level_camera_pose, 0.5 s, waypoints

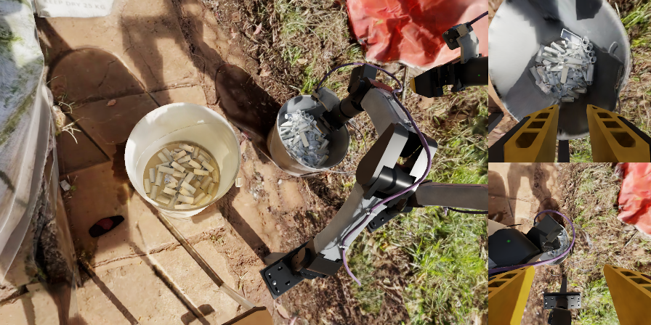R 566 479 385, -22 88 41, 88 0 47, 93. L 464 778 384, 3 99 11, 74 -9 66, 33. Camera 988, 23 93 28, 97 -24 0
R641620346478588541588500547093 L616695346503599511574491566033

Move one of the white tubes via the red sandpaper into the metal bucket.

L616694345502599511574491566034
